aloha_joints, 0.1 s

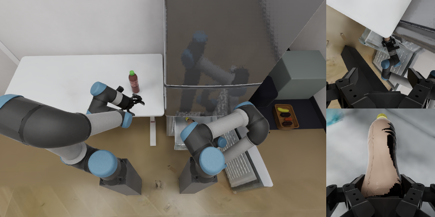R joints -243 14 109 -209 -47 -106, 401 -367 51, 59 35 -72, 62 -78 12, 60. L joints -201 -90 147 -163 -125 -56, 339 115 602, 1 -62 -79, 49 -68 54, 85. Camera -191 -20 1560, 49 -1 -87, -2 -100 0
[-3.503, -1.578, 2.567, -2.846, -2.182, -0.971, 1.00, -4.249, 0.248, 1.900, -3.652, -0.815, -1.849, 0.70]

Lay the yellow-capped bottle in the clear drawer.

[-3.503, -1.578, 2.567, -2.846, -2.182, -0.971, 1.00, -4.249, 0.249, 1.898, -3.656, -0.813, -1.849, 0.32]
